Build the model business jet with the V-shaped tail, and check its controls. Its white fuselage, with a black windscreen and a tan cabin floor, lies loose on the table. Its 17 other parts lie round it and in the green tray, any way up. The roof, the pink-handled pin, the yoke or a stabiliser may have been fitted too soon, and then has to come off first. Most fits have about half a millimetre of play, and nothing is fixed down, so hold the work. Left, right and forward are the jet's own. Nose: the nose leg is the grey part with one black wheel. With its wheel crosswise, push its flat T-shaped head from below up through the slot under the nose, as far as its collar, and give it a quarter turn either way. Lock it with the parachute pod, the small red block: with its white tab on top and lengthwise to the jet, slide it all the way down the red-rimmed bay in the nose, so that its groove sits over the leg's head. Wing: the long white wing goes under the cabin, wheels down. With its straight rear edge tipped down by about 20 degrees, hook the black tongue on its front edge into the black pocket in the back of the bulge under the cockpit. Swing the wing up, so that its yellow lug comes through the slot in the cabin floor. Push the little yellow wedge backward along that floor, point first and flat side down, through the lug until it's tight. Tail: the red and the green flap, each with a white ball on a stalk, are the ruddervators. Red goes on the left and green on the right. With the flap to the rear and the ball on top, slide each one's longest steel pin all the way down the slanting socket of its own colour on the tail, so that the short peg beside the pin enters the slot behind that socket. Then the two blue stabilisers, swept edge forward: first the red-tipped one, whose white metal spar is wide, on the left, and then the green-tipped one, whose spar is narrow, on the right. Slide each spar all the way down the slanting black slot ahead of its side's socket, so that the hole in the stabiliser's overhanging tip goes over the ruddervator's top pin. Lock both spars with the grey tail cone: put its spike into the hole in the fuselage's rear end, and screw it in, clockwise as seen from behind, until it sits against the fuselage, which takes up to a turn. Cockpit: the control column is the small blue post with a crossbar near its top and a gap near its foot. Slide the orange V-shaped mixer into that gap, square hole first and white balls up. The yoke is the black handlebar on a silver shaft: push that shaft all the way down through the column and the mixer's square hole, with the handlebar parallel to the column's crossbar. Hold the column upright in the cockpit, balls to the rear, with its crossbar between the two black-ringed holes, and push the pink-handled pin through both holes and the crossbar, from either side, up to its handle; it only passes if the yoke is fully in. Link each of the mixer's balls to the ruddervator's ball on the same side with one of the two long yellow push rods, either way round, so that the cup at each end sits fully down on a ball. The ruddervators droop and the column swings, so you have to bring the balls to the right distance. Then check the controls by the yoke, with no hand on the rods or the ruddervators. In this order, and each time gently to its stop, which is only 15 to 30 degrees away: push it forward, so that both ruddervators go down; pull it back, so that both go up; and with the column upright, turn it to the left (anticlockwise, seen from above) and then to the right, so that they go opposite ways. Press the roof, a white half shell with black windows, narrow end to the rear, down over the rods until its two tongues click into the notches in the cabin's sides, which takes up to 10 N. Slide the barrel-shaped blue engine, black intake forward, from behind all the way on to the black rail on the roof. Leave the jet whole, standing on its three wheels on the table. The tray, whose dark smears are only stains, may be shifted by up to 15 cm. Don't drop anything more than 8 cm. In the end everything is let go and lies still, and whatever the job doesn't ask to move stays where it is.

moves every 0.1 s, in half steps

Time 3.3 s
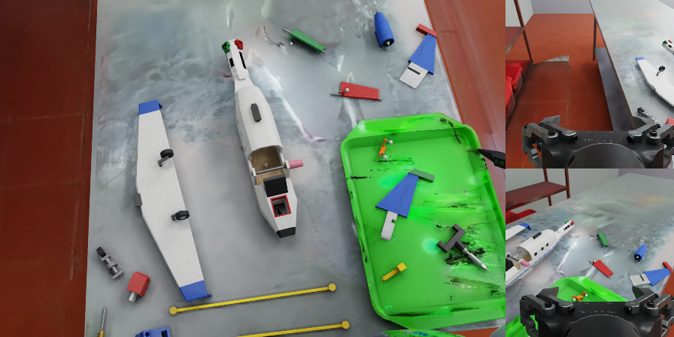C565 R592664341447560560573498568103e640638209 L383668254499559581600501500104e442636126

R488492511501498503500 L501490517508496495500
R477482521500494504500 L501478536516494489500
R465472537499490506500e537458554 L504468554527492484500e490506505
R460466546499488509500e542446566 L501460567530490481500e487502506
R460470546499488506500 L510458586533488473500
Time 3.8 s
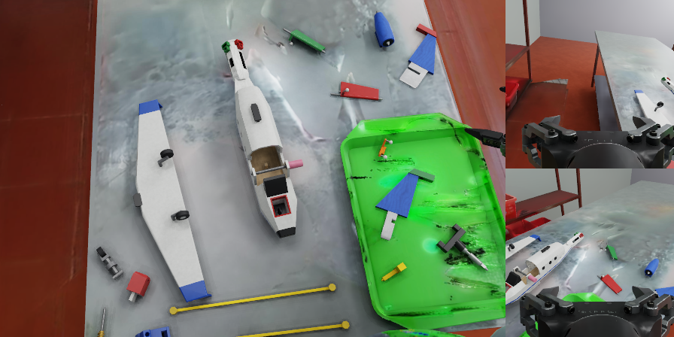C565 R584658348439557555568502573103e646632219 L383660266499542591599487507104e439639128

R462470547497490508500 L521444610542486467500
R461464548499490509500e527458573 L532434630548486461500e453540534
R461466548499488509500e524448571 L537430638550488458500e436528543
R462470547499488506500 L548440638542492455500
R461468548499490509500 L555438635539492456500
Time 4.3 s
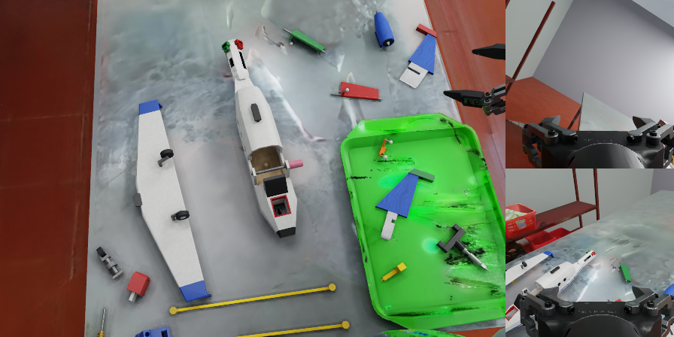C565 R573649360429552547559508580103e651624239 L390643300494503600585448507104e425650141

R448466553505484508500 L575438629530500460500
R436470557508478505500e503462601 L593446623521508462500
R414472562513468501500e496454624 L597444621519510462500
R402480567517462499500 L596446618517510461500
R386492563528452494500 L590450605514510466500
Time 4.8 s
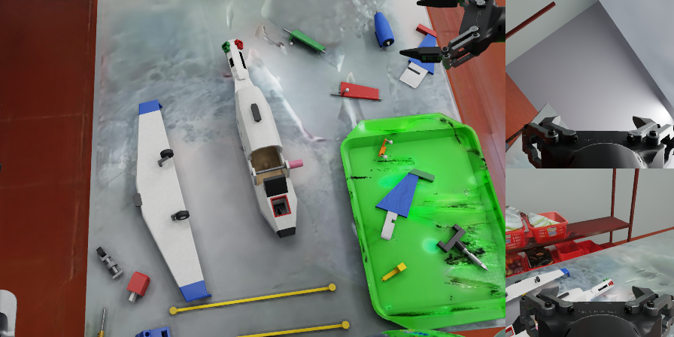C565 R551641374417545531534497594103e649616268 L412629332496486599561421491104e402654168

R380508557535446489500 L584454592512508472500
R379524543541442483492 L606460575505514477500
R386536535545442481492 L635462563499522483500
R394544523543440480490 L648458554497526486500
R398548517543438480494 L648460554497526486500
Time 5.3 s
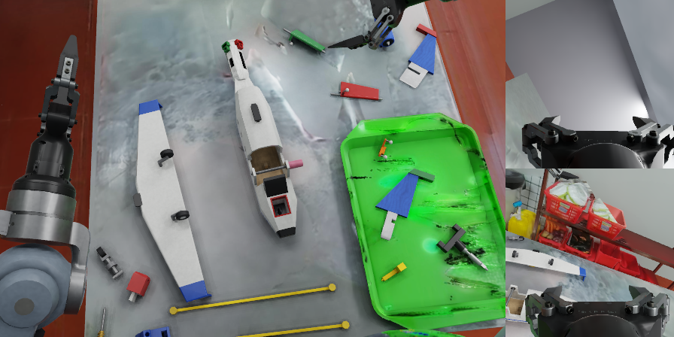C565 R520649381415552502477458588094e630608304 L443621349509486599543411484104e402670200

R407552513544438478492 L646460553496524483494e547556640
R412558509544438475495 L645466555493524484494e560548643
R434566497541440469500 L642466555493524484493
R451574484538444462500 L641468557493522484500
R464574478535448463500 L629492528490520494500
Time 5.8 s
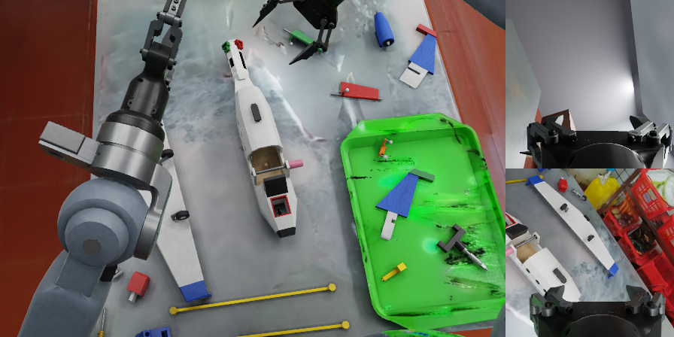C565 R503666379438577484425448541088e605604324 L479613362527490596527405483096e416679233

R462570474534446464500 L617514502487520506500e538502564
R477562472527458467500 L621532483484522514500e532500551
R491552473520472472500 L633538474483524516500
R501548472518476476500 L637542469481526516494
R498550468516476475500 L639542469481526516494
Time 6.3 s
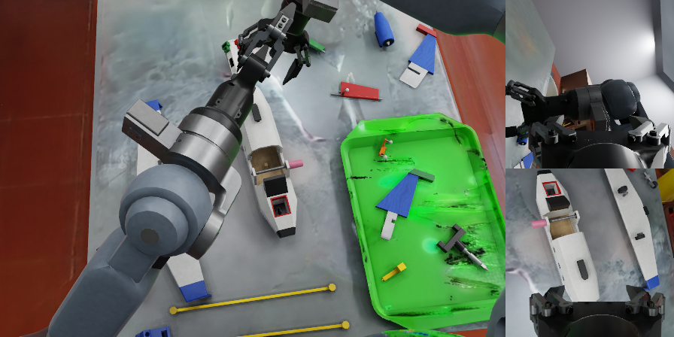C565 R500681374466593487406467504088e592601329 L511623357546510588536407492093e424677248

R496548465516476475500 L631548471478524520494
R498548466519476474500 L628556469477522521500
R498548466519476474500 L593576464477518530500
R498548466516476475500 L565604456474516538500e496448552
R499542471514480478500 L530612452475510544500e477442540
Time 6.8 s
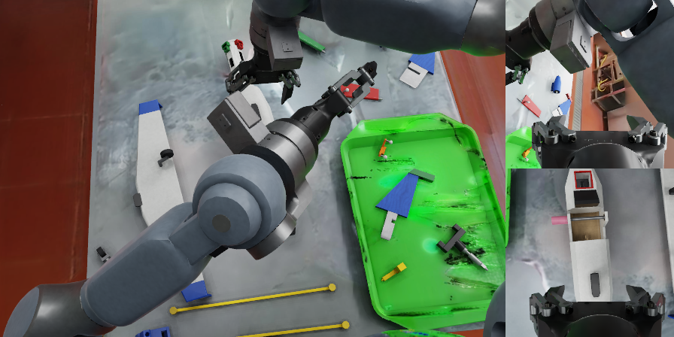C565 R500693367490599498402490481088e584600331 L535644346553542574558419504089e429669264

R501536475511484483500e467482503 L507612450480506544500
R502524482507490488500e474478500 L501612449480506544500
R501512491505494492500 L505612447478506543500e500452538
L507610448478506543500e508446545
L500612451478504543500
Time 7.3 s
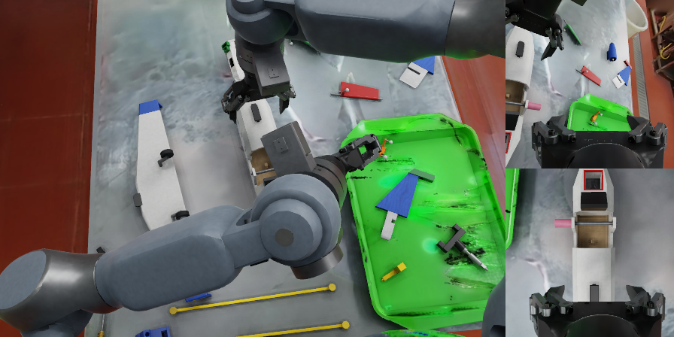C565 R500697364498600502403498474088e579597332 L536674333533573560585450514089e429656272

L481592462485502535500
Re495484497 L456570480491498530500e475418529
Re495482497 L445562487493496526500e471412524
L446558488495496527500
L446562485495496527500
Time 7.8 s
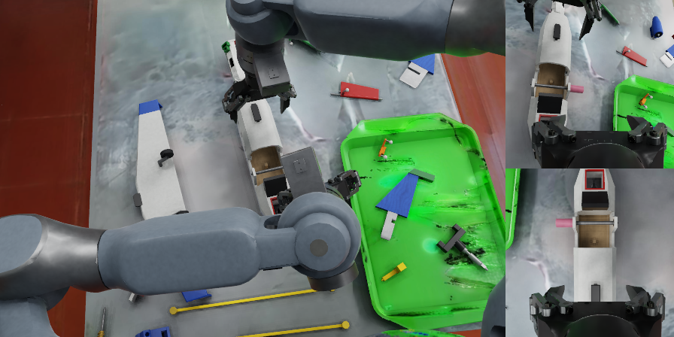C565 R500698364498600502403499474088e578595331 L525693326512583554595474519089e426640279

L448562482493496526500e502432523
L448562482492498528500e510426525
L449558487495498527500
L458550488495496523500
L464542490496498518500e522458518
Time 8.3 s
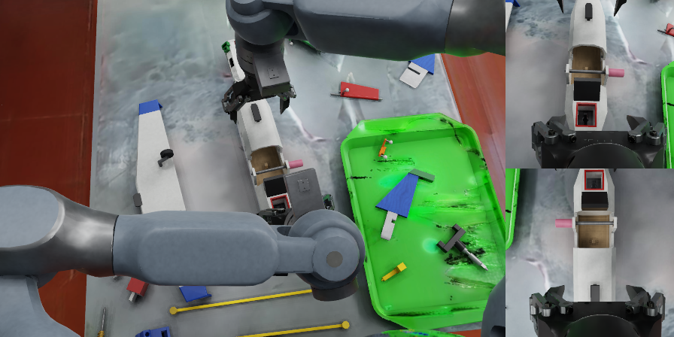C565 R500697364498600502403499474088e578595331 L513708322492587549597496523089e429628284

L476524497497500512500e518454516
Re497488498 L482516498499498509500
Re497488498 L493506500
Le505486503
Le502486501
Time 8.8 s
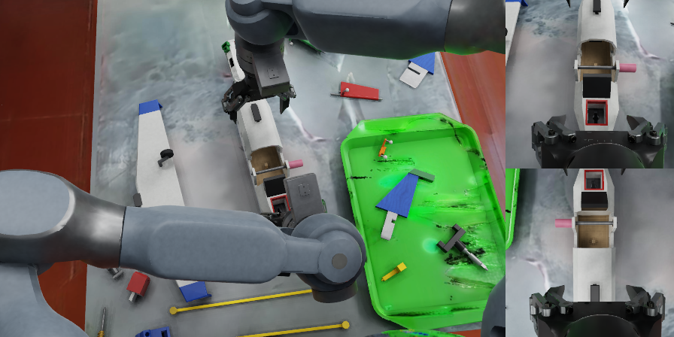C565 R500697364498600502403499474088e577594331 L510710321487587548597502523089e432622286

hold
hold
hold
L497510517
L492520535
L485532543e498490499
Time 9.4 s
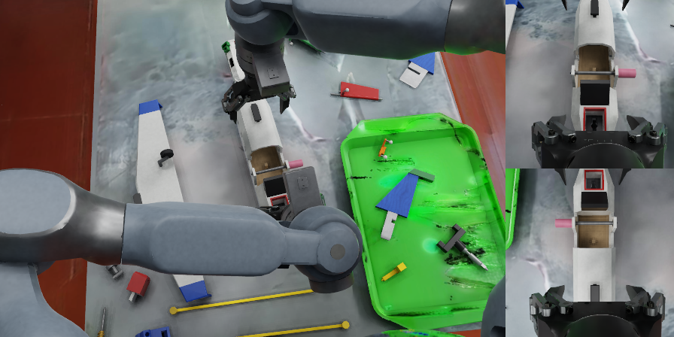C565 R500697364498600502403499474088e577594331 L510713325488587548597501523089e432622286

L483538543e500490500
L486530534
L493524519
L499516506500502500492
L499506502500502500492
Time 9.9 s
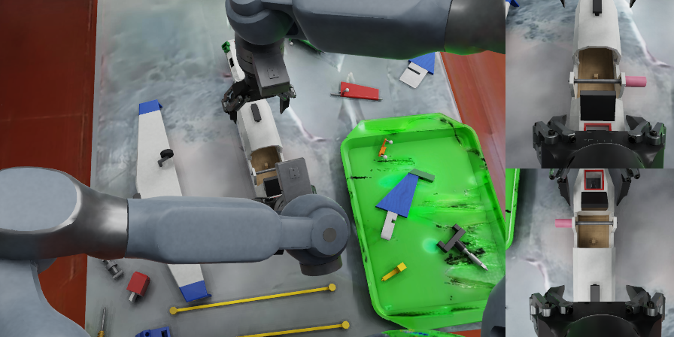C565 R500697364498600502403499474088e577594331 L508719331487587548597502523085e432622286

L498502499500500500494
hold
hold
hold
hold
L500500500500500500462
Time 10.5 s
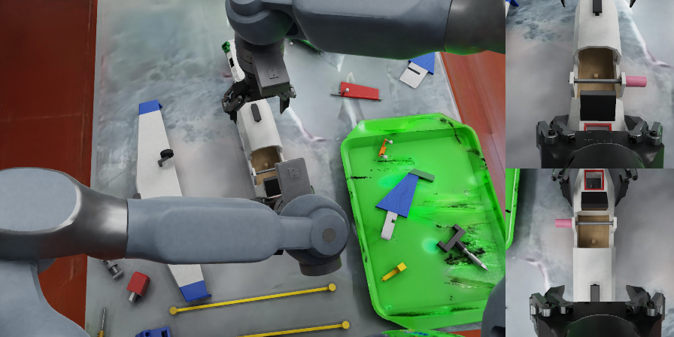C565 R500697364498600502403499474088e577594331 L508719331487587548597501523077e432622286

L500500500500500500462
L500500500500500500472
L500500500500500500472
L500500500500500500472
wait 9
R503520488
R505540477
R510554473501500498500
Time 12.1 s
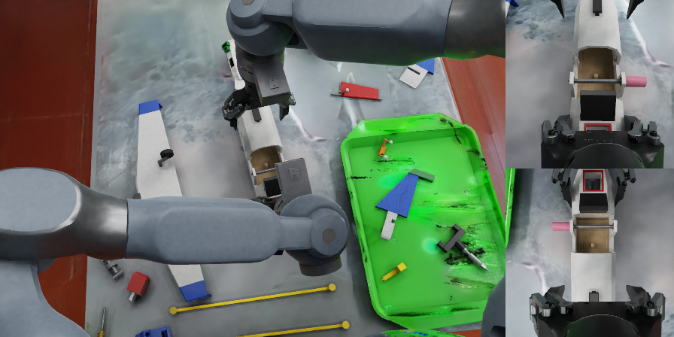C565 R500702361498600503403499474088e578595331 L508719331487587548597502523072e432622286

R508556479
R504542486
R503532495
R502514501
R502506501
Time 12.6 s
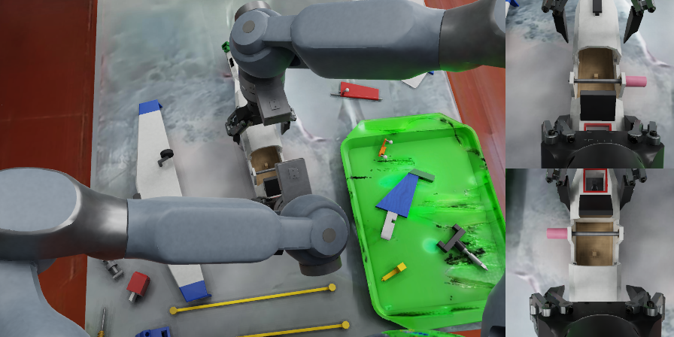C565 R501710359498600503403499474088e578599332 L508719331487587548597501523072e432622286

R501502503502502501460
R501502503502502501460
R500500500500500500460
R500500500500500500460
R500500500500500500460
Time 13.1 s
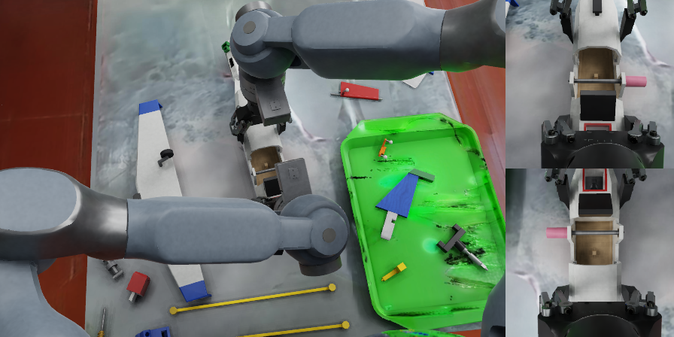C565 R501710359498600503403499474072e578599332 L507719331487587548597501523072e432622286

R500500500500500500460
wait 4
R500496500
R500490500
R500484500
R499480502
R499474502
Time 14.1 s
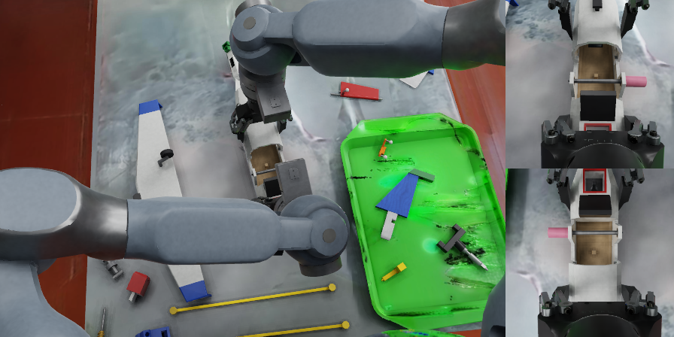C565 R501708359498600503403499474072e578598332 L508719331487587548597501523072e432622286

R499474502
R499474502
R499474502
R499482502
R498490503
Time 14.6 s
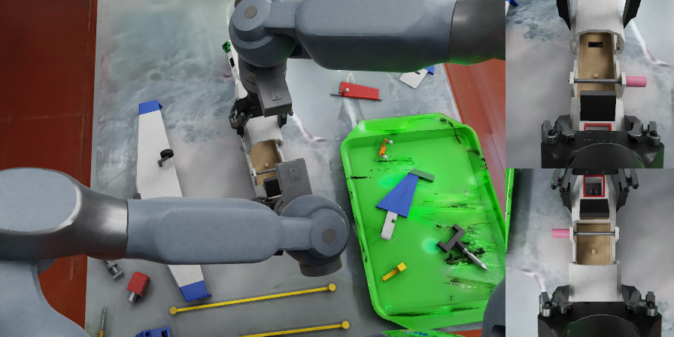C565 R501703359498600503403499474072e580595331 L508719331487587548597501523072e432622286

hold
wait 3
R520482513496510500490
R544466525494520499490
R590490556488540500490
R622524569481554500490
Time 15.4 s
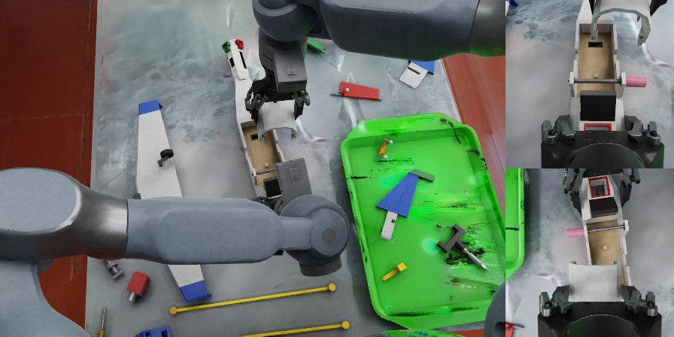C565 R512700365498600496400497493072e585595330 L508719331487587548597501523072e432622286

R613570561483546497490
R574592541490530496490
R529578513494514499490
R513552506
R499522502
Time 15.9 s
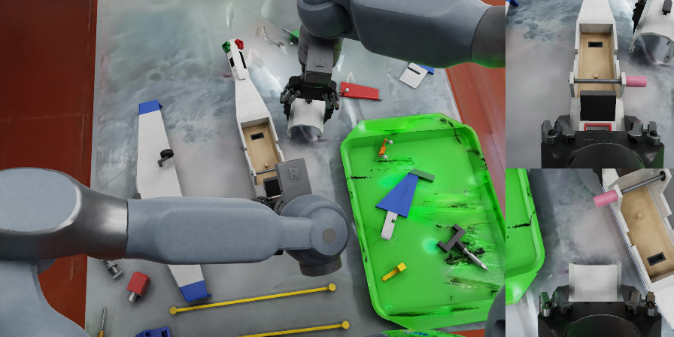C565 R525715372497599489401499512072e588604330 L508719331487587548597501523072e432622286

R500510500
hold
hold
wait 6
R500504500
R500508500
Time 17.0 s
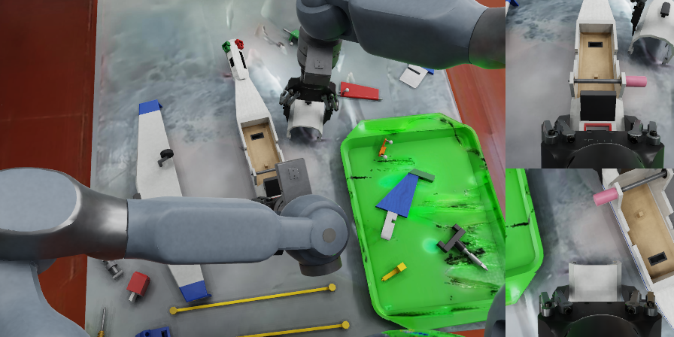C565 R525716372498599489401499513072e588604331 L508719331487587548597501523072e432622286

R501510498
R503510499503500499490
R502506501
hold
hold
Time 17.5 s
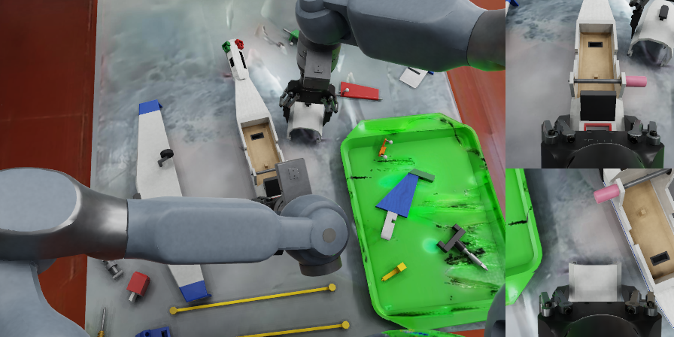C565 R525718372498600491401499512072e588605331 L508719331487587548597501523072e432622286

hold
R501500498500500500514
R501500498500500500511
R500500500500500500510
hold
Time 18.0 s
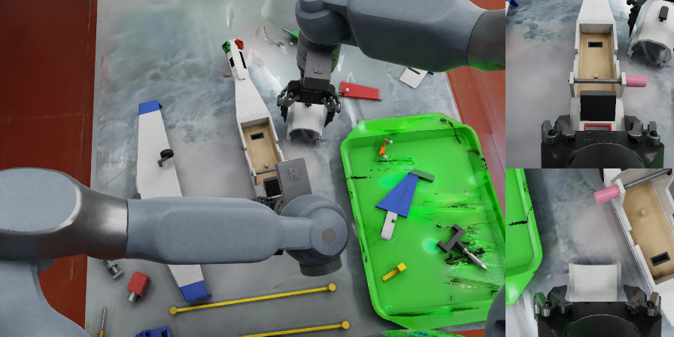C565 R525718372498600491401499512082e588605331 L508719331487587548597501523072e432622286

hold
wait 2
R501476503
R501454506
R498398496499516502500
R498356480498530503500
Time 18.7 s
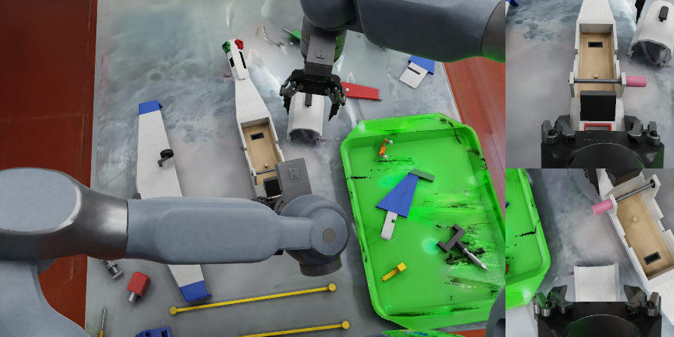C565 R526705370497599489402500521082e592599328 L508719331487587548597501523072e432622286

R495350459497556508482
R496368434495578508482
R500416425493576507470e578452447
R497448430496568507480e566464451
R504498425492574505472
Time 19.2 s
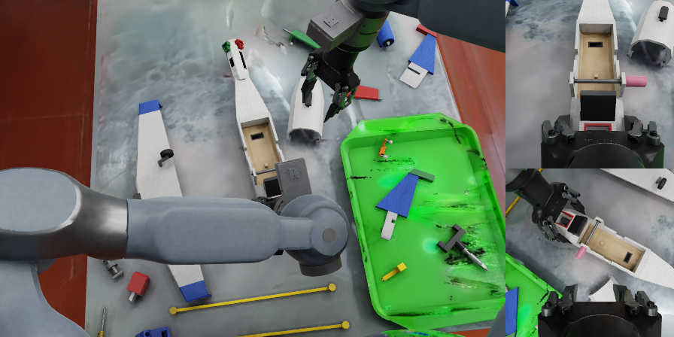C565 R524681356483598492438496578048e610589317 L508719331487587548597501523072e432622286

R502524421493580507481
R503556431492558505484
R500570446495536504493
R500558469496520502500
R501538479497508501500e497494501
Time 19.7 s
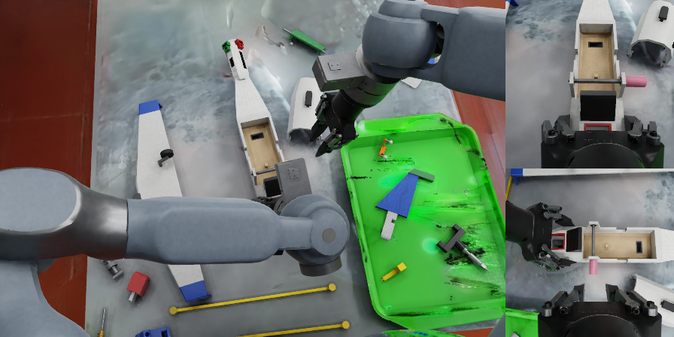C565 R524694345477597496475498597030e621596311 L508719331487587548597501523072e432622286

R499514494e492482502
R500502496
R498496499
hold
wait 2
R483516494
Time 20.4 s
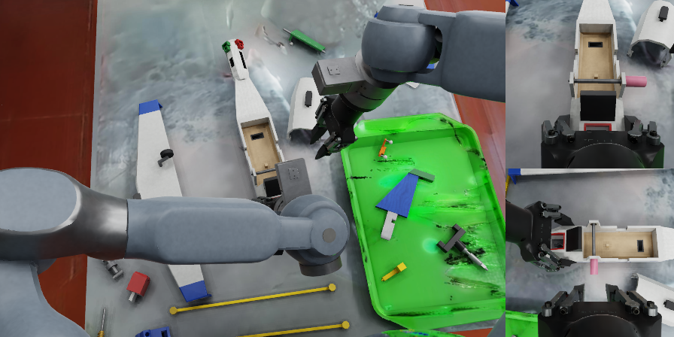C565 R524695345477597496475498597030e619593312 L508719331487587548597501523072e432622286

R466532491
R463546487
R468550492e453490530
R482540496e460482522
R494528501
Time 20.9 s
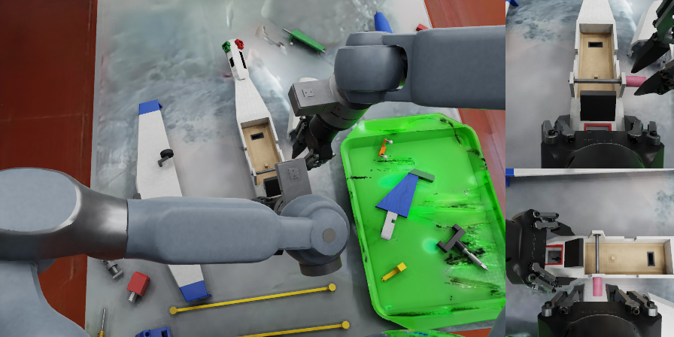C565 R516705342477597496475498597030e611593318 L508719331487587548597501523072e432622286

R499512506
R500506500
R500502500500500500470
R500502500498500499470
R500502500498500499480
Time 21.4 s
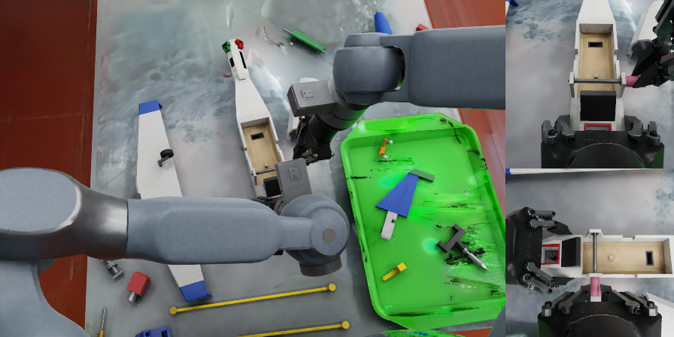C565 R516706343477597496475498597013e610593318 L508719331487587548597501523072e432622286

R500502500499500502487
R500502500499500502487
R500502500500500500487e497494501
hold
hold
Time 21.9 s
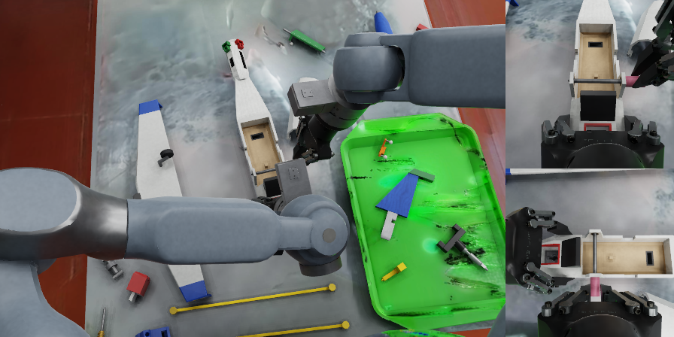C565 R516706343477597496475498597013e610592318 L508719331487587548597501523072e432622286

hold
hold
R506500501
R512500503
R517500503
R520500503e500476493
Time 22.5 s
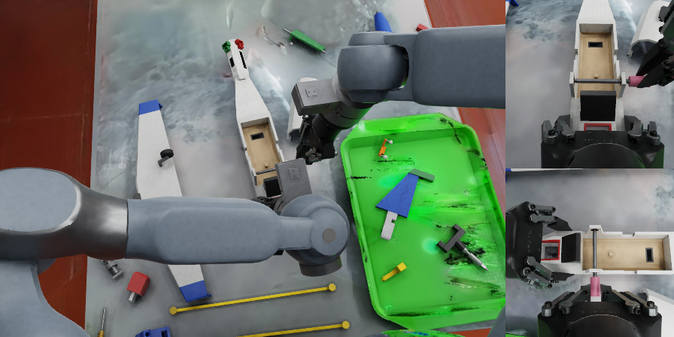C565 R518706343476597496475498597013e611592318 L508719331487587548597501523072e432622286

R526500504e499470490
R534500507
R534500507
R534500507
R532500508e510486487
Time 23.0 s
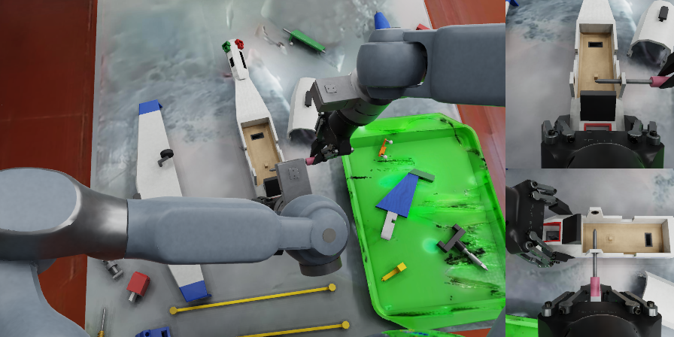C565 R526706345477597496474498597013e614588314 L508719331487587548597501523072e432622286

R532500508e508484486
R534500509
R532500508
R531500507
R531498507
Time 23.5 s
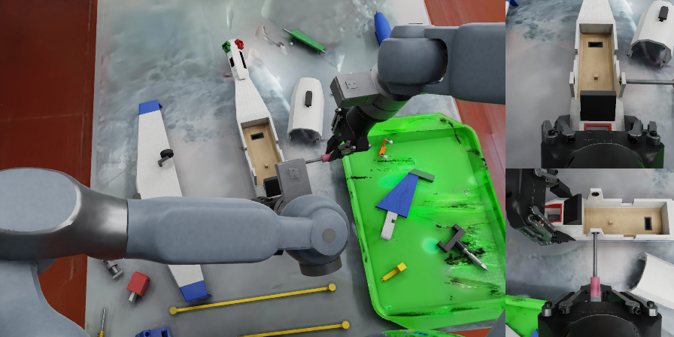C565 R534707347477597496474498597013e617586311 L508719331487587548597501523072e432622286

R528498508
R526498511e509494489
R515498509e503492495
R506496506
R498496503
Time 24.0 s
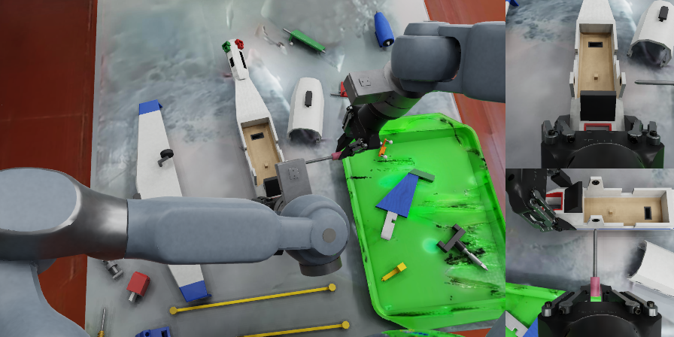C565 R538707348477597496474498597013e619586309 L508719331487587548597501523072e432622286

hold
hold
hold
L500500500500500500515
L500500500500500500515
L500500500500500500514
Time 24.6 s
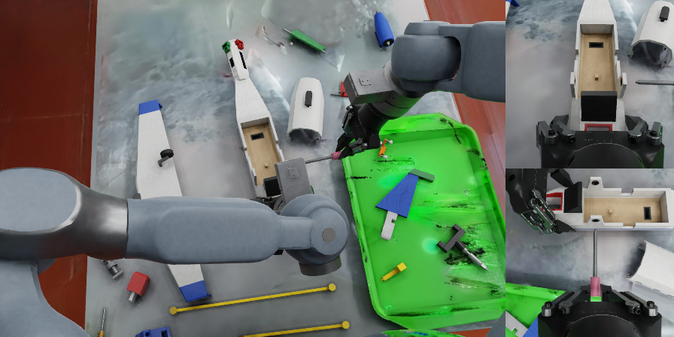C565 R538706348477597496475498597013e619586309 L507719331487587548597502523083e432622286

L501500498500500500505
hold
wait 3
R498472496501482498490 L505482489
R495444490501464498490 L508464479
R489468491505442496490 L499422478
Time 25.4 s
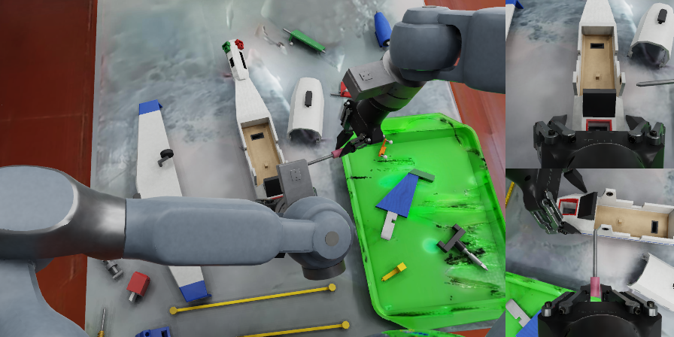C565 R537700346479597492456498590013e617583310 L507714328486587548597502524086e430619285

R489508488506428494490 L486392482
R491542480504426493490 L444394496
R493556481504432493490 L410414501501500498500e408426440
R493568481503438492490 L383454503500496500505e399442423
R492572483501442494490e445532543 L382480504501498498505
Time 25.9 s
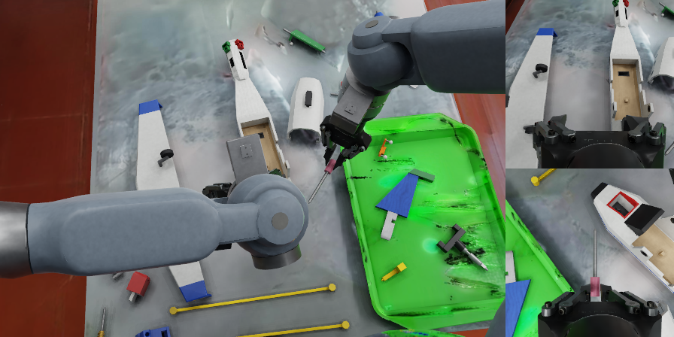C565 R535711343491599487411498546013e602581319 L487695328486587548597501525088e413605273

R496562491499468497490e469536530 L383526498498498499507
R499550494 L393548502
R500526500 L399564496497498501505
R501510498 L396564497
L413554500
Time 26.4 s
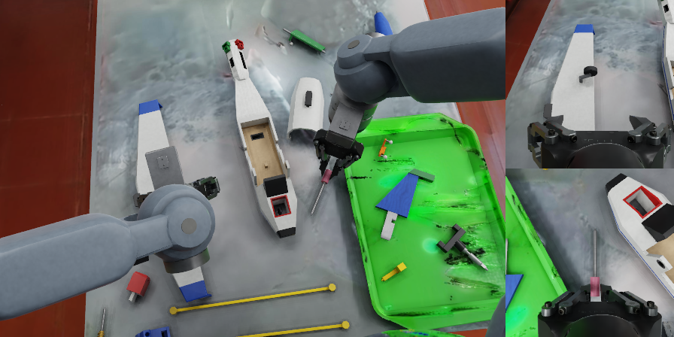C565 R534719342493599486408499538013e598586323 L460707329486587548596502526096e396608255

L426546499
L456528499500498500500
L471518498
L490508501
L494504499
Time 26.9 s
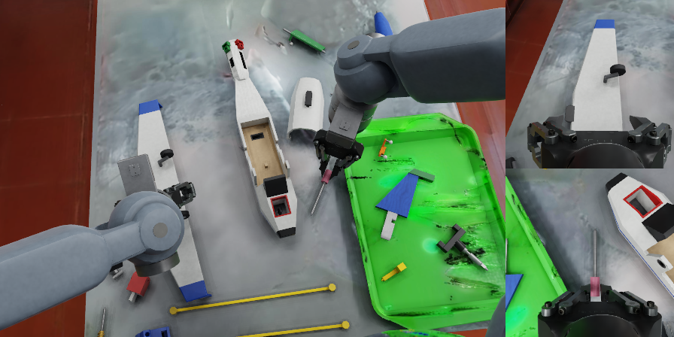C565 R534719342493599486408499538013e598586323 L451712329485587547596502528096e392610249

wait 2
R500504500
R500508500
R501510498
R501510498500498500490
R500506500
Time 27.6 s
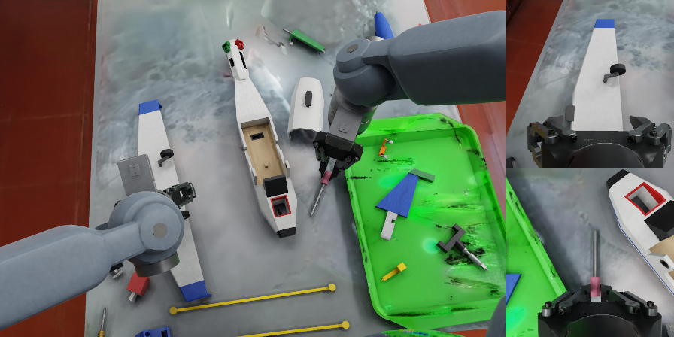C565 R534721342493599486408499538013e598587323 L451712329485587547596502528096e392610249

hold
hold
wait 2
R501500498499500502514
R501500498500500500511
R502500501500500500509
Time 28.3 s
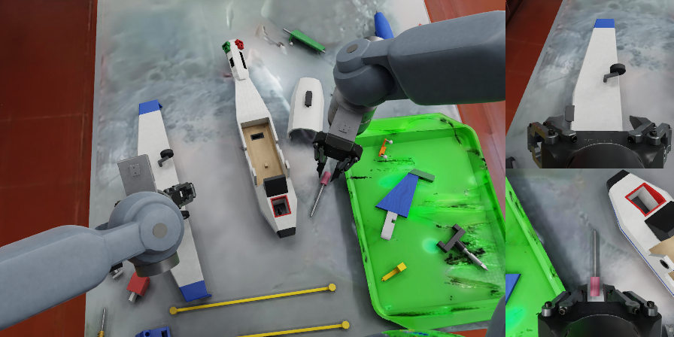C565 R534721342493599486407499538022e598587323 L451712329485587547596502528096e392610249

hold
hold
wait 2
L495512520
L490524539
L483532546
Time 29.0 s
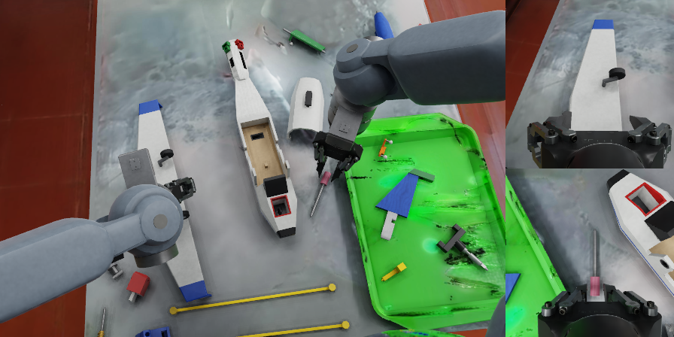C565 R534721342493599486407499537023e598587323 L450715333486587547596501527096e393611251

L484536542499498502500
L487532529
L491524518e503524507
L493514507e498518499
L496504502
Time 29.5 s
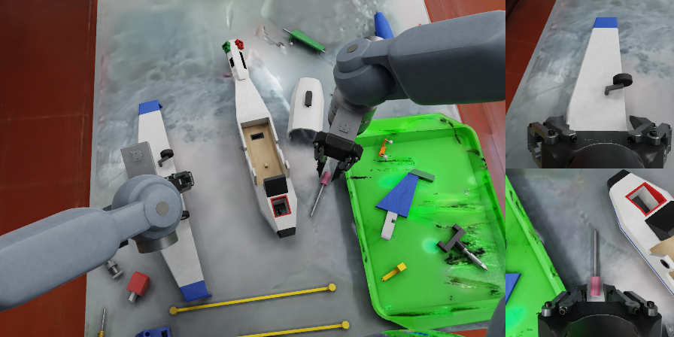C565 R534721342493599486407499537023e598587323 L448721338485587547596502527096e394616254

L496498502500500500460
L498498503500500500460
L501498503500500500460
L499500502500500500460
L499500502500500500460
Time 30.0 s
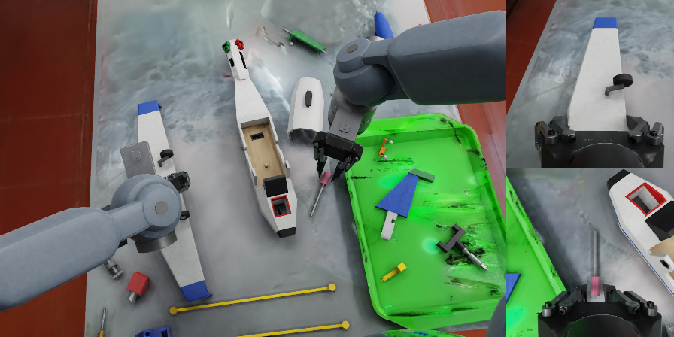C565 R534721342493599486407499538023e598587323 L448721338485587547596502527084e394615253

L499498502500500500460
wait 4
R501480503 L499478502
R503460507 L499456502
R472430504489510514500 L508434505511500483490
R446412497478518528500 L519426507519500465490
